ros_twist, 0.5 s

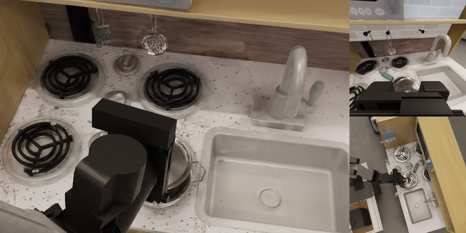R 325 -126 97, 92 -20 -35, -21 -98 1, 17. Camera 2 -198 645, 59 9 -80, 15 -99 0

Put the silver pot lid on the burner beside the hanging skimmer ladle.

twist: {linear: {x: 0.152, y: 0.006, z: 0.002}, angular: {x: -0.01, y: -0.06, z: 0.16}}
gripper: {position: 0.011}
